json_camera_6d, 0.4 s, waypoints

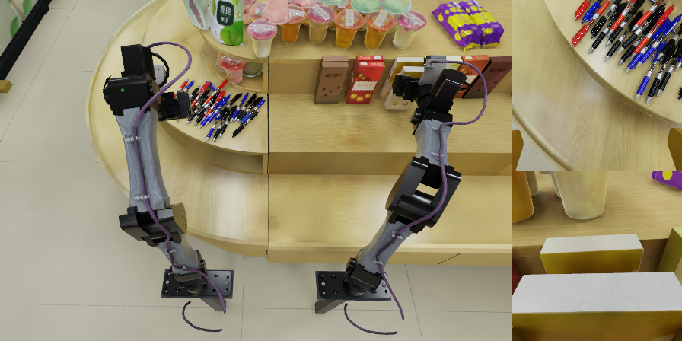R 479 -282 914, 5 -72 70, 100 5 -3, 75. L -238 -155 784, -7 -6 100, 99 -14 6, 93. Camera 944, -2 -51 -86
{"right": {"position": [0.479, -0.282, 0.914], "rotation": [0.014, -0.696, -0.718, 0.998, 0.048, -0.027], "gripper": 0.075}, "left": {"position": [-0.238, -0.155, 0.784], "rotation": [-0.139, -0.988, -0.070, 0.988, -0.143, 0.059], "gripper": 0.093}}

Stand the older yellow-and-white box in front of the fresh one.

{"right": {"position": [0.474, -0.292, 0.902], "rotation": [-0.013, -0.662, -0.749, 1.000, 0.013, -0.029], "gripper": 0.051}, "left": {"position": [-0.238, -0.155, 0.784], "rotation": [-0.139, -0.988, -0.071, 0.988, -0.143, 0.058], "gripper": 0.093}}
